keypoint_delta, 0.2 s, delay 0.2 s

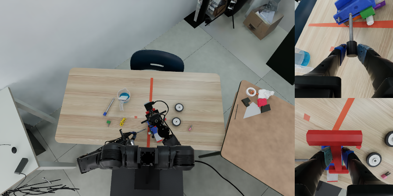R 24 1167 312, -7 92 39, 90 -11 42, 14. L -98 1247 202, 69 41 60, 31 58 -76, 17. Camera 1324, -1 94 35, 100 1 0

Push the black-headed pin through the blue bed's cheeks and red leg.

R492502515507505482483511470 L511508499496489513507509486
